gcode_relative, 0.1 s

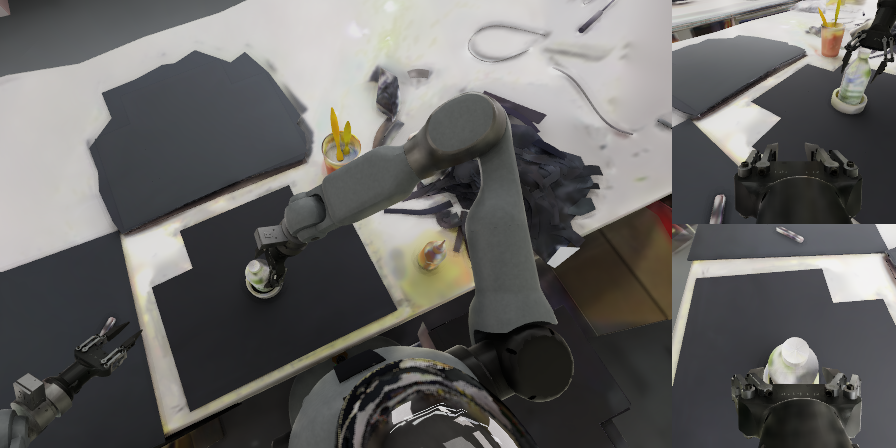R 394 115 98, 5 52 -85, 100 -8 0, 83. L 382 440 134, 50 -64 -59, -79 -62 0, 39. Camera 99 31 1056, 33 -15 -93, -42 -91 0

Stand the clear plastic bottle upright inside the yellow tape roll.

T1 G91 G1 X0.3 Y-4.9 Z6.9 A0.0 B0.0 C0.0 S85.0
T2 G91 G1 X0.0 Y0.0 Z0.0 A0.0 B0.0 C0.0 S39.3
